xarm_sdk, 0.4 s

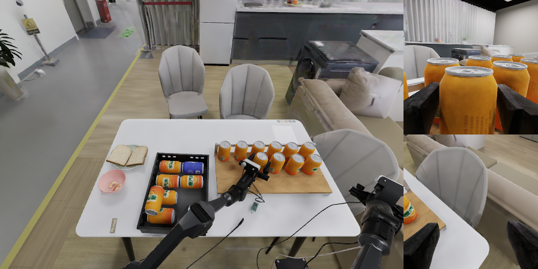R 238 -536 275, 57 -64 -51, -72 -69 6, 83. L 502 -221 129, 78 -61 11, -62 -79 0, 65. Camera -82 75 895, 70 0 -71, 1 -100 1
right.set_servo_cartesian([237.9, -535.9, 274.7, 173.1, -59.0, -40.1])
right.set_gripper_position(843)
left.set_servo_cartesian([501.7, -220.8, 129.1, 0.9, -83.9, 141.1])
left.set_gripper_position(667)

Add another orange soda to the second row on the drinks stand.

right.set_servo_cartesian([246.5, -542.8, 291.1, 175.0, -64.1, -42.0])
right.set_gripper_position(845)
left.set_servo_cartesian([498.3, -222.4, 140.3, -0.1, -79.9, 141.8])
left.set_gripper_position(244)
